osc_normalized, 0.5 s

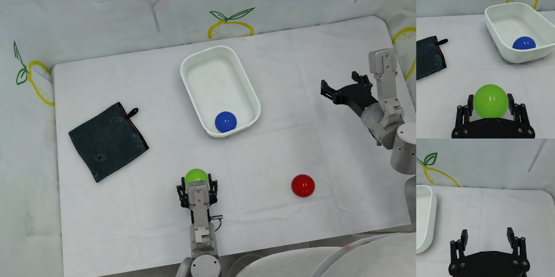R 460 -210 169, 80 14 -58, 17 -99 0, 71. L 279 156 52, 84 2 -54, 2 -100 0, 60. Camera 151 136 970, 25 -2 -97, -12 -99 -1

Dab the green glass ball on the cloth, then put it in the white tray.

[0.000, 0.000, 0.000, 0.000, 0.000, 0.000, -1.00, 0.412, 0.607, 0.104, 0.000, 0.113, 0.072, 0.46]
